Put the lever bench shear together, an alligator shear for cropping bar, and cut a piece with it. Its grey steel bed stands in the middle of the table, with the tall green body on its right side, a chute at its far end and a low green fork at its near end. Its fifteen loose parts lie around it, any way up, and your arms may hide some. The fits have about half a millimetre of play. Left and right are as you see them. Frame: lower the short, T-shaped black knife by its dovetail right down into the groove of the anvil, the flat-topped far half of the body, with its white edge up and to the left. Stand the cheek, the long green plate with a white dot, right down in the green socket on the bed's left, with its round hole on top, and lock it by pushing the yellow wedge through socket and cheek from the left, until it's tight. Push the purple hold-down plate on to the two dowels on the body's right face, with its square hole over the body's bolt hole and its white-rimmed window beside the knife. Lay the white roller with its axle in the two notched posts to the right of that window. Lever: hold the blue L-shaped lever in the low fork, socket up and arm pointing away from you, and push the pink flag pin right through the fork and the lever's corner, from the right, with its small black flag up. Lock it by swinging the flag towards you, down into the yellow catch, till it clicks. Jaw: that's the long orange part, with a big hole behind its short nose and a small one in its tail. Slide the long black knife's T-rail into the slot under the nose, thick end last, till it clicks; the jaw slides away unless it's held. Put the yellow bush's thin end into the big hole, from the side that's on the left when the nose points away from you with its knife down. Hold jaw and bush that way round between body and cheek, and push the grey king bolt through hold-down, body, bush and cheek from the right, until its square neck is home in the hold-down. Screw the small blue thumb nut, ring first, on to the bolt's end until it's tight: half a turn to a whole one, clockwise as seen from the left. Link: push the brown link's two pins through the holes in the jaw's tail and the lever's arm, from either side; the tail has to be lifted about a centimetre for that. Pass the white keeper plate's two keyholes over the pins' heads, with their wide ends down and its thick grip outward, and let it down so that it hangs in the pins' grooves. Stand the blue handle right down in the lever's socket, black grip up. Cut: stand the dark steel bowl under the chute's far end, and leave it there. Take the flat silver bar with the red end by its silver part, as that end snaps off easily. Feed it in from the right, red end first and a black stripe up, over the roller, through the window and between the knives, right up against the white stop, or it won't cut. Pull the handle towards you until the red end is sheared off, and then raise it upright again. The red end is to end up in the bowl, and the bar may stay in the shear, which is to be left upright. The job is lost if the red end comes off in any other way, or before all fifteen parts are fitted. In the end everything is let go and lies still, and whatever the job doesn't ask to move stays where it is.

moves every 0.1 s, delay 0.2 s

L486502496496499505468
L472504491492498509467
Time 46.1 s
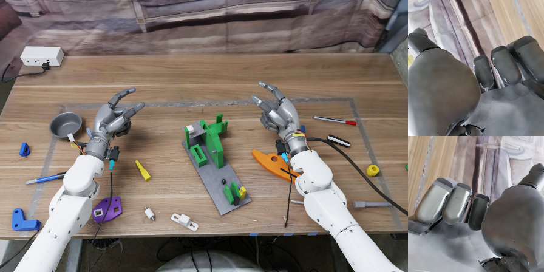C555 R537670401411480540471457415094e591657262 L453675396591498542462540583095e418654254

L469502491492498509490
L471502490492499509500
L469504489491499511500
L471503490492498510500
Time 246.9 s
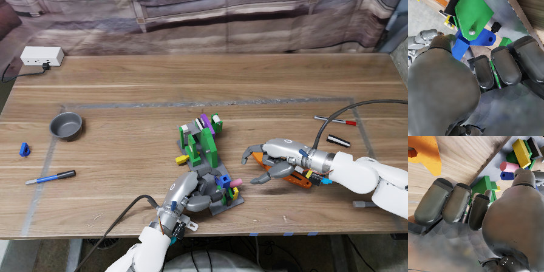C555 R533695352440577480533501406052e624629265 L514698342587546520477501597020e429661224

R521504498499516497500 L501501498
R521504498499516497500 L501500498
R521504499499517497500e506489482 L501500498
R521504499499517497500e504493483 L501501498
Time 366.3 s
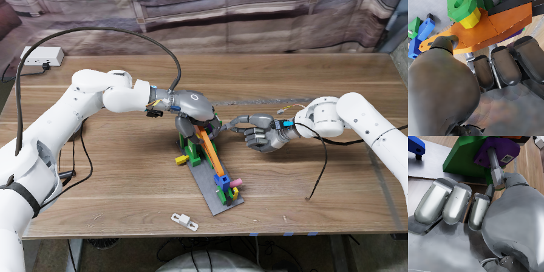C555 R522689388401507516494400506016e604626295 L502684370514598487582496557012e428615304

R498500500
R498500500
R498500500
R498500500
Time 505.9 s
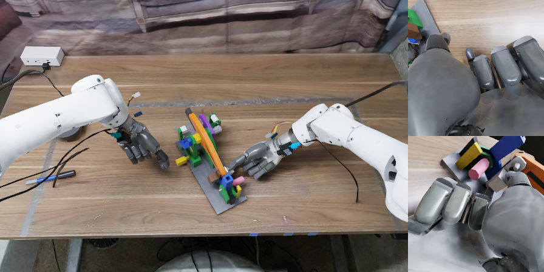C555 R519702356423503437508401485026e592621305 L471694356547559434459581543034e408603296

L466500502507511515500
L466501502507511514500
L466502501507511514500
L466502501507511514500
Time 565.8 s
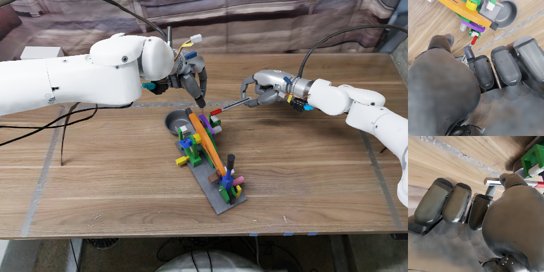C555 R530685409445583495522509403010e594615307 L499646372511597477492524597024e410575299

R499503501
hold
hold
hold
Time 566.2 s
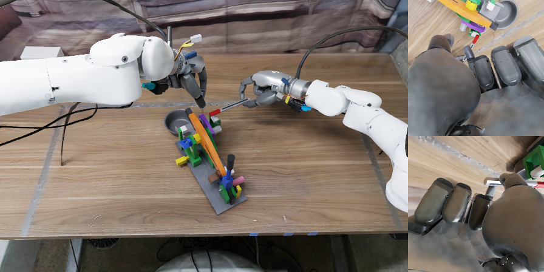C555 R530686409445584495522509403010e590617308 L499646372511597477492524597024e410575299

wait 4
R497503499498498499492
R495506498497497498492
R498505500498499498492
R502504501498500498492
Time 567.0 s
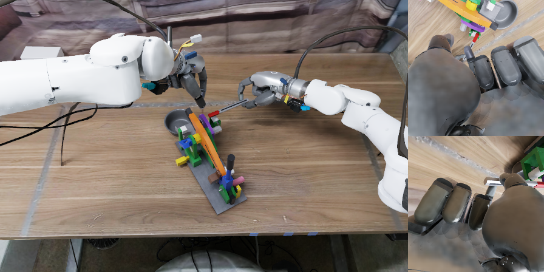C555 R529687409446584493523507403010e588617308 L499646372511597477492524597024e410575299

R498503499497499499492
R494502498498498500492
R497502500
R499504500
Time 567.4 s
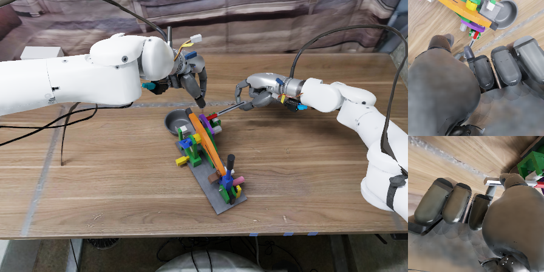C555 R527689408448585489526503403010e581619310 L499646372511597477492524597024e410575299

R499502500
hold
hold
hold
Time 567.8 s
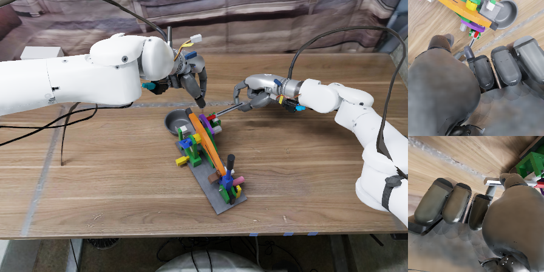C555 R526690407448585489526503404010e579619310 L499646372511597477492524597024e410575299

hold
R500501500
R499501499
R497501499
R495501498
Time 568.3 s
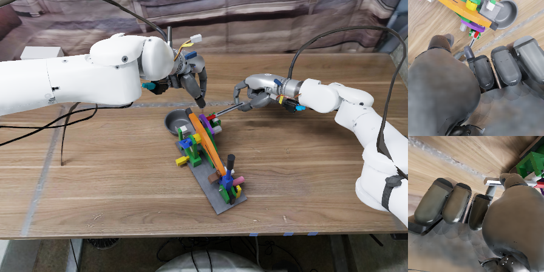C555 R526690407448585489526503404010e579619310 L499646372511597477492524597024e410575299

R494500497
R494500497
R493500496
R494500496
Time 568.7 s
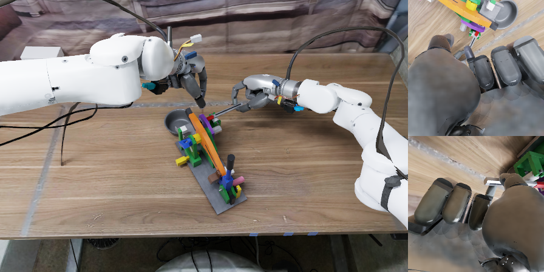C555 R525690407448585488527503404010e579619310 L499646372511597477492524597024e410575299

R493499494e512497497
R488499494e501500500
R493499497e502500499
R495499498
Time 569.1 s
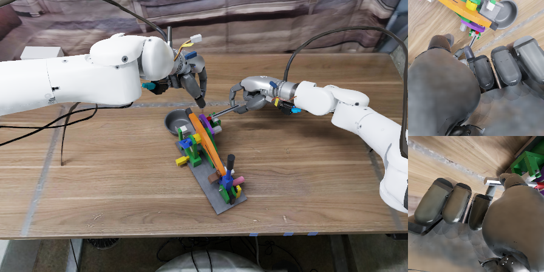C555 R522690405448585488527503404010e589617308 L499646372511597477492524597024e410575299

R494499497e502500500
R493499497
R494499497
R492499496
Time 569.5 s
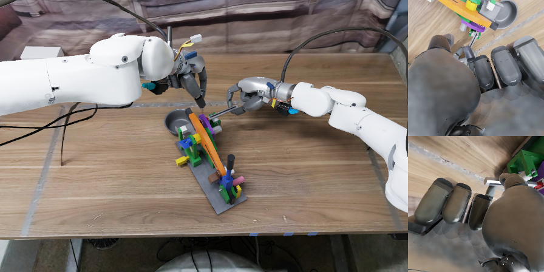C555 R520690404448585488526503404010e591617308 L499646372511597477492524597024e410575299

R492499497
R492499496
R492500496
R500500500
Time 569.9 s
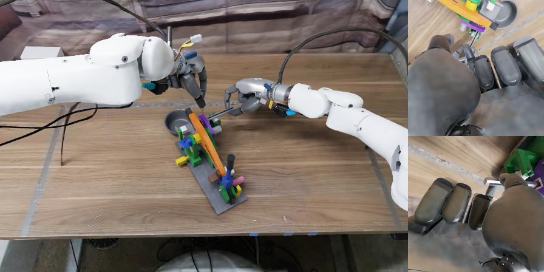C555 R518690403448585488526503404010e593616307 L499646372511597477492524597024e410575299

R500500500
hold
hold
hold
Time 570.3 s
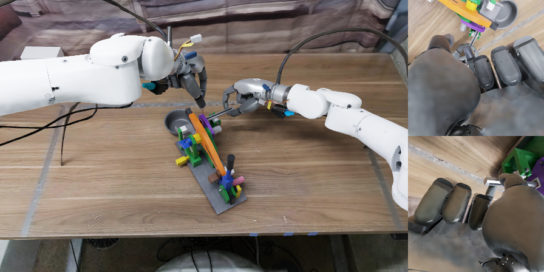C555 R517690403448585488527503404010e593616307 L499646372511597477492524597024e410575299

hold
R499499500
R498499499
R496499498
R493499497
R493499497
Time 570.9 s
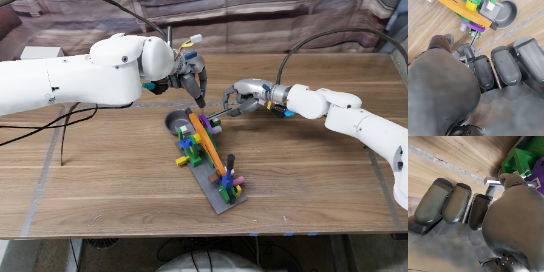C555 R517690402448585488526503404010e593616307 L499646372511597477492524597024e410575299

R500500500500500500493
R500500500
hold
hold
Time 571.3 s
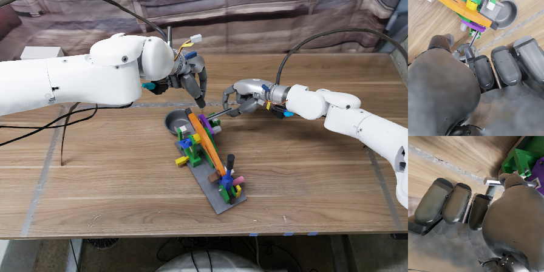C555 R517690402449585489526503403010e594616307 L499646372511597477492524597024e410575299

hold
R500499501500499499493
R501498502501499498493
R501498502
R500499501
R498499500
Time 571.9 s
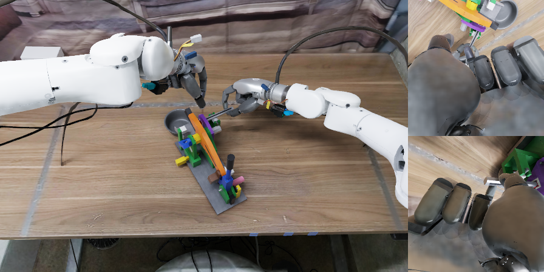C555 R517690402450586489527503404010e594615307 L499646372511597477492524597024e410575299

R497499499
R496499499
R496499498
R495499498
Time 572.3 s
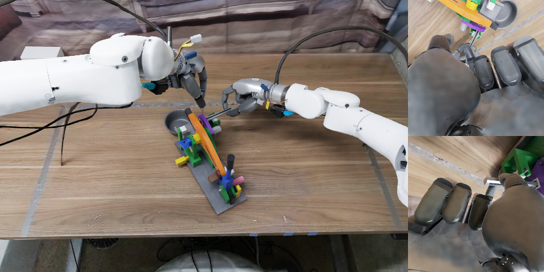C555 R517690402450586489526503404010e595615307 L499646372511597477492524597024e410575299

R493499497
R500500500
R500500500500500500493
hold
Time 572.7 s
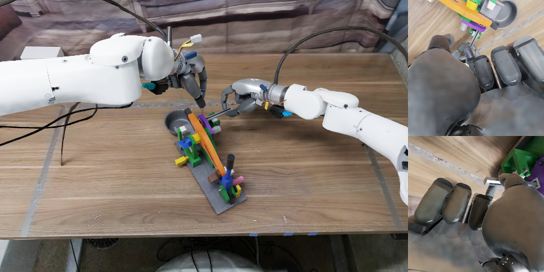C555 R516690402450586489526503403010e595615306 L499646372511597477492524597024e410575299

hold
hold
hold
hold
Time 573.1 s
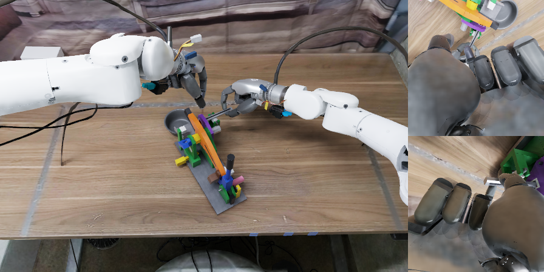C555 R516690402450586489526503403010e595615306 L499646372511597477492524597024e410575299

hold
R500500500500499501493
hold
R499500500
R498500498
R497500498
R497500498
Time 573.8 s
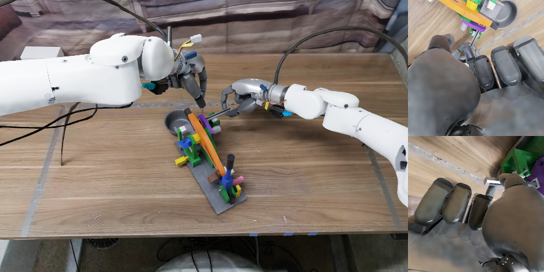C555 R516690402450586489527503404010e595615307 L499646372511597477492524597024e410575299

R498500498
R498499498
R497499498
R497499499
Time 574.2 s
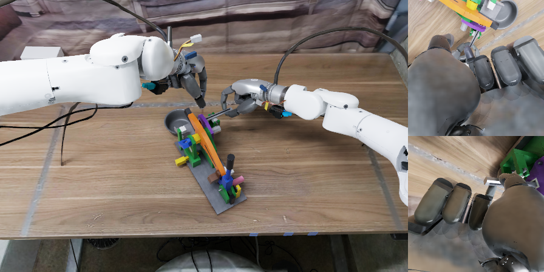C555 R516690402450586489526503403010e595615306 L499646372511597477492524597024e410575299

R497499499
R498500500
hold
hold
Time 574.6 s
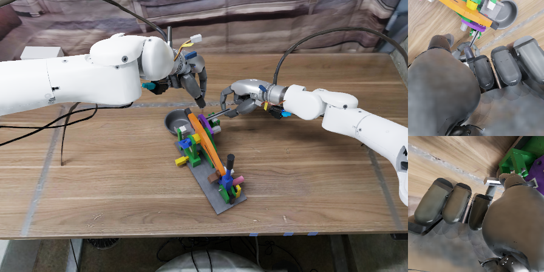C555 R515690401450586489527503404010e595615306 L499646372511597477492524597024e410575299

R499500500
R499500499
hold
hold
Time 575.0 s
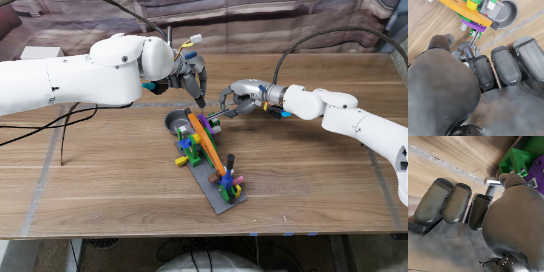C555 R515690401450586489527503404010e595615307 L499646372511597477492524597024e410575299

hold
R500500500
R499500500
hold
hold
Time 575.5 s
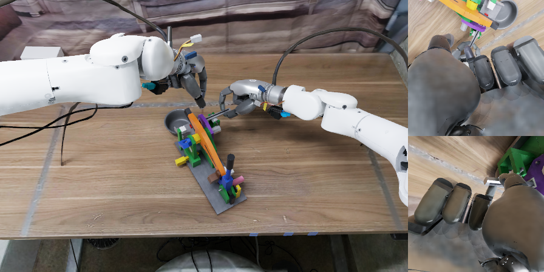C555 R515690401450586489527503404010e595615306 L499646372511597477492524597024e410575299

R500500500
R499500500
R500500500
hold
hold
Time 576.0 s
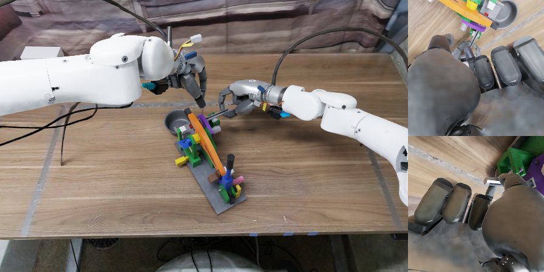C555 R514690401450586489527503404010e595615306 L499646372511597477492524597024e410575299

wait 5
R500500500
R500500499
R498500498
R496500498
R494500497
R494500497
R494500497
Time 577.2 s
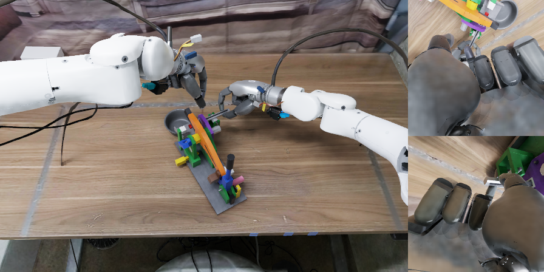C555 R514690400449586489526503404010e596615306 L499646372511597477492524597024e410575299

R494500497
R495500497
R500500500
R500500500
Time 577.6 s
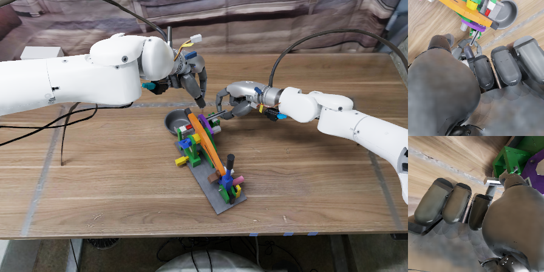C555 R512690399449586489526503404010e596615306 L499646372511597477492524597024e410575299

hold
hold
hold
hold
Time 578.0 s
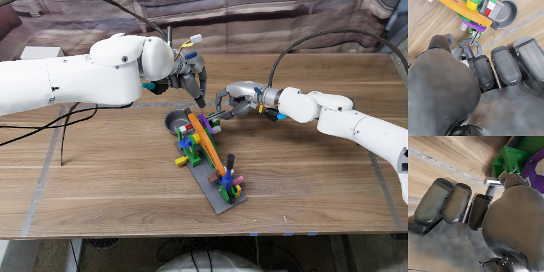C555 R512690399449586489527503404010e596615306 L499646372511597477492524597024e410575299

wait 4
R500500499
R499500499
hold
R499500499
R499500498
R498500498
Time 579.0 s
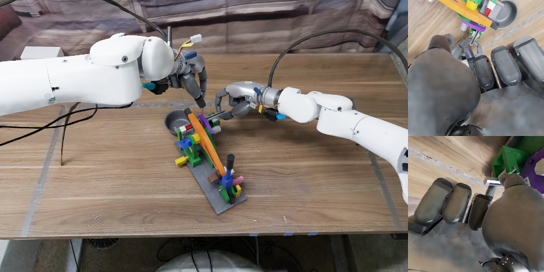C555 R512690399450586489527503404010e596615306 L499646372511597477492524597024e410575299

R498500499
R498499499
R498499499
R498499499
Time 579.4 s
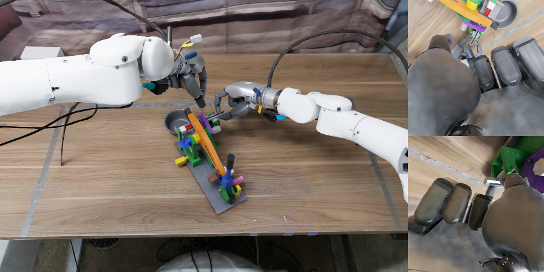C555 R511690399450586489526503404010e597615306 L499646372511597477492524597024e410575299

R497500499
R497500498
R497500498
R497500498
R497500498
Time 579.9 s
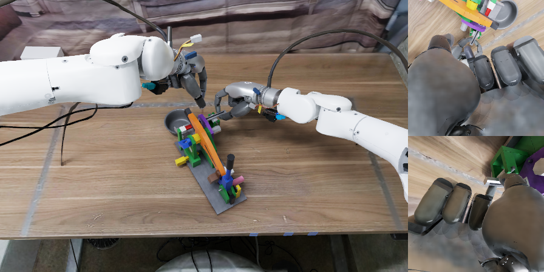C555 R511690399450586489526503404010e597615306 L499646372511597477492524597024e410575299

R497500498
R497500498
R500500500
hold
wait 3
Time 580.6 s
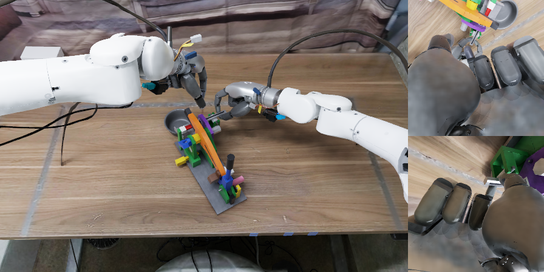C555 R511690399450586489527503404010e597615306 L499646372511597477492524597024e410575299

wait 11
R499500500
hold
hold
hold
L501504495500504493511
R500500500 L503508490499508487511
L501513487497508485505
L502513487498508485500
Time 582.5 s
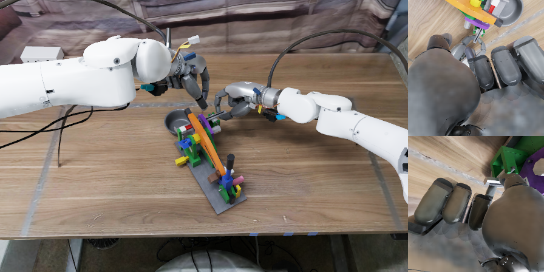C555 R511690399450586489527503404010e597615306 L500646371516596476498524597032e407577297

R501500500 L502513488498508485500
L501513489498507485500
L501513490498507485500
L501513489497508485500
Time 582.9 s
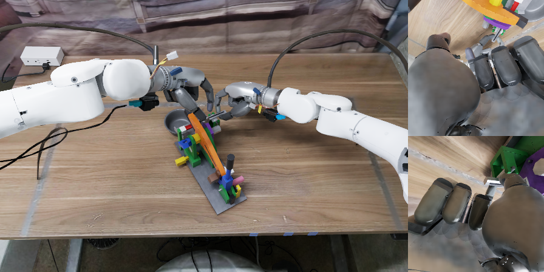C555 R511690399450586489527503404010e597615306 L503650366533590472516524596034e398586289

L501514489497508485500
L500514490498507485500
L500515490498507485500
L501515490498507485500
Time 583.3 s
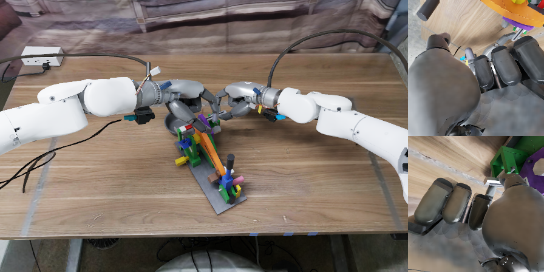C555 R511690399450586489527503404010e597615306 L505654361548581465533520592034e396595285

L502515490497508485500
R500500500 L502515489497508485500
L502516490498508485500
L503516490498508486500
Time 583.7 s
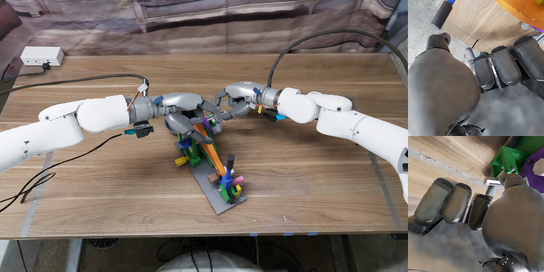C555 R511690399450586489527503404010e597615306 L506658356560568457548512587034e399605286

L501512495498504492500
L502509496499502495500
R499500500 L504504495500502495500
L506505493500502496500
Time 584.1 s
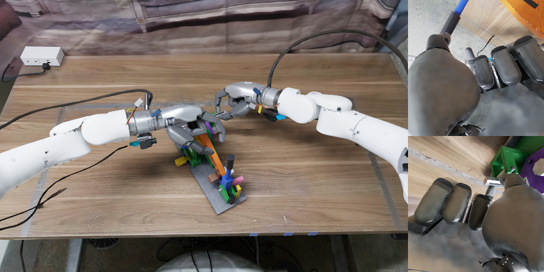C555 R511690399450586489527503404010e597615306 L508663352566557450557505582034e406615290

L504505495499502497500
L504503496499502497500
L504504495500501497500
L504504495500501497500
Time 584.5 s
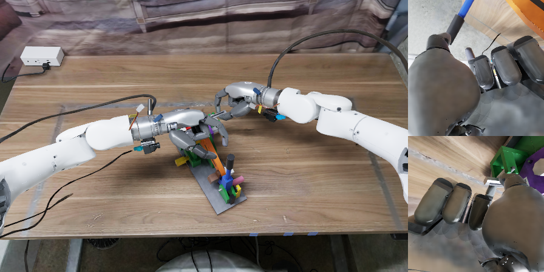C555 R511690399450586489527503404010e597615306 L510664350567553448560502580034e410619291

L503503496500501497500
R500500500 L501501499
hold
hold
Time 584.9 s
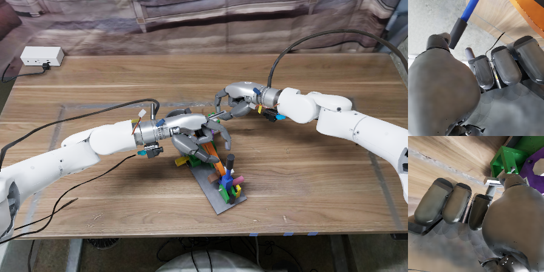C555 R511690399450586489527503404010e597615306 L511665348568550447561500579034e412621291

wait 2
L505501496
L508503493501500501500
L508503492
L505501494
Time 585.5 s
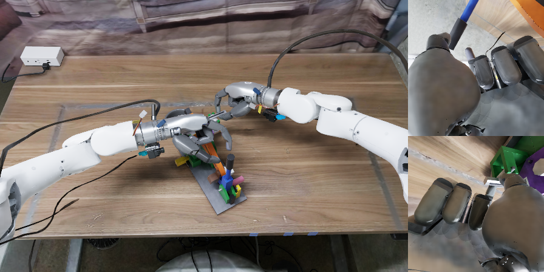C555 R511690399450586489527503404010e597615306 L512666347569550447561499579034e412622291

L505501494
L503502496
L503503496
L504503496
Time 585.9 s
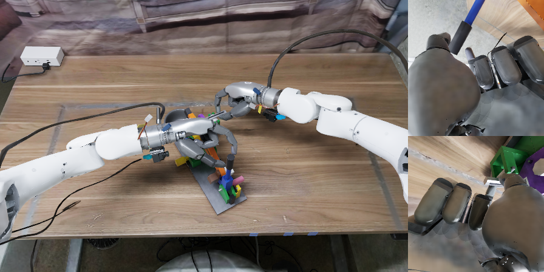C555 R511690399450586489527503404010e597615306 L515666345568551448561499579034e411622290

L505503495
L502502497501500501465
L500501498501500501465
L499500500500500500486
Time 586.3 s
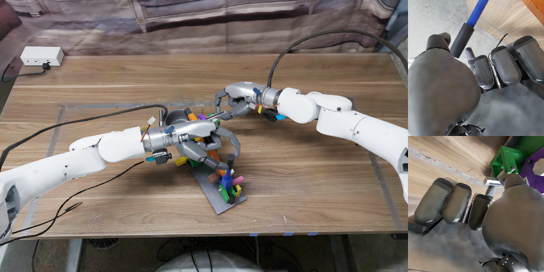C555 R511690399450586489527503404010e597615306 L517667344568551448562499579025e411622290

L499500501500500500486
L499500501500500500486
L500501500
hold
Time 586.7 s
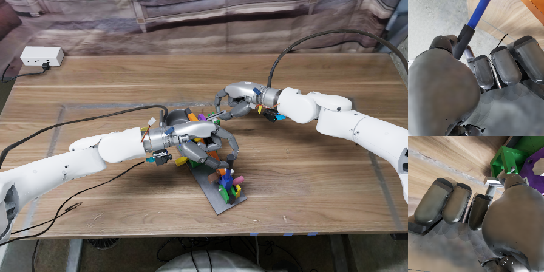C555 R511690399450586489527503404010e597615306 L517667344568551448562499579017e410621290

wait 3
R499500500 L504501491507500504490
L508502483513500507490
L509504479515500508490
L510505478515500509490
L510508478515500509490
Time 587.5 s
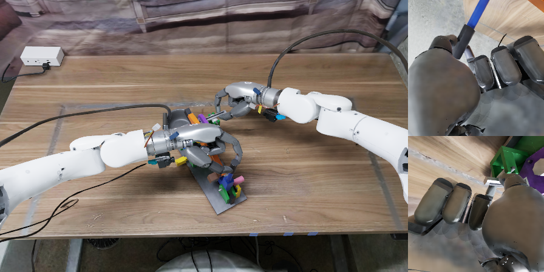C555 R511690399450586489527503404010e597615306 L519667340565562455562493578017e407619288

L509509478516500509490
L508511479515500509490
L508512480515500509490
R500500500 L508514481515500509490
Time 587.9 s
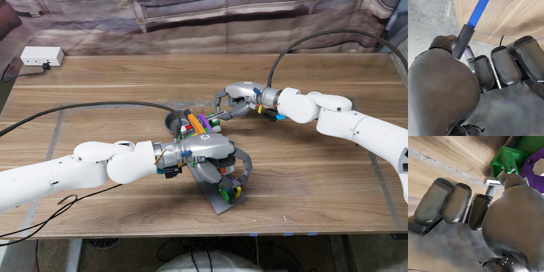C555 R511690399450586489527503404010e597615306 L524670332557576469563484576017e401615284

L507515481515499509490
L507517482515499508490
L506518483515499508490
L503512490508499505490
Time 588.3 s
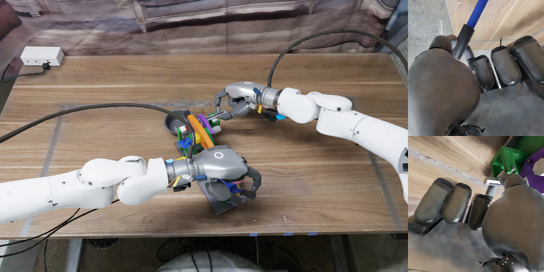C555 R511690399450586489527503404010e597615306 L528675324544589491566475570017e398614280

L501512492506499505490
L502514491508500506490
L502515490508499506490
L500510494504499504490e501509495
